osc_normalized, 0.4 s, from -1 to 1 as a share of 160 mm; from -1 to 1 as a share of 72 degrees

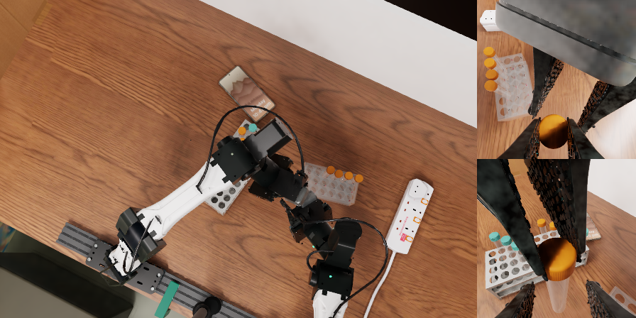R 333 -64 230, 47 80 -38, 86 -51 -2, 37. L 337 -54 272, -5 -68 -73, -100 4 2, 20. Camera 159 -11 1470, 16 8 -98, 44 -90 0

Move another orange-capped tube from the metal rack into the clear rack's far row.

[0.004, 0.001, 0.006, 0.001, -0.004, 0.000, 0.45, 0.002, -0.001, 0.000, 0.000, -0.001, 0.000, 0.66]
